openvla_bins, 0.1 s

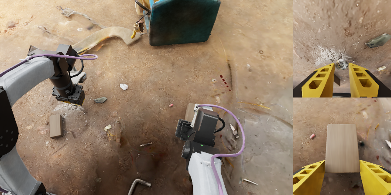R 171 109 725, 15 -15 98, 96 24 -11, 69. L -277 15 772, -1 50 87, 98 18 -9, 27. Camera 744, 0 -45 -89

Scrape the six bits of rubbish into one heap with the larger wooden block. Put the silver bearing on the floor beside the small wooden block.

123 119 133 130 132 131 77 119 128 132 128 128 128 0
